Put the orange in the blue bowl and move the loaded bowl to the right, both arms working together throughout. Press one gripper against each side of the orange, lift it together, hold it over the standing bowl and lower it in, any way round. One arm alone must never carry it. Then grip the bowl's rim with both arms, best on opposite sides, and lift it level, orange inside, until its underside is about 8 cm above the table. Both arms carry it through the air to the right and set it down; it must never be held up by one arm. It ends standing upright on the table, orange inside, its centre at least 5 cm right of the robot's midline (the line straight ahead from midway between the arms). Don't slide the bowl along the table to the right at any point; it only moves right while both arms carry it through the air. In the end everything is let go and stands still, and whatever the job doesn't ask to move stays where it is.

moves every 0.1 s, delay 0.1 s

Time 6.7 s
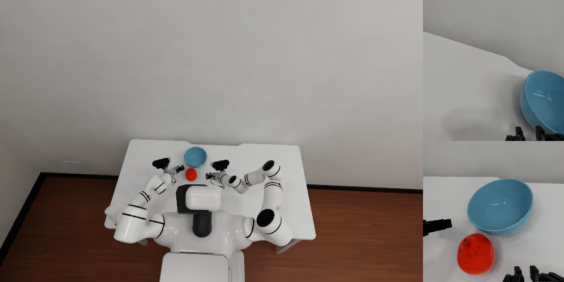C555 R488815406455574550589530536017e560714360 L445813417519572567595469507021e397743320

R495501499 L493505477498506501500
R496501500 L495503482499506500500
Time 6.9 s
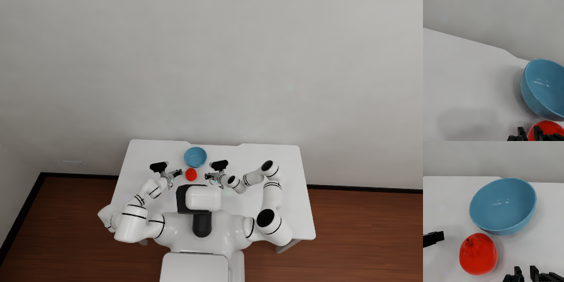C555 R487816406455574550589530536017e559714360 L443814411522573565595469502018e392740316

R496501500 L496502484500506500500
R496501499 L494504485499504501500
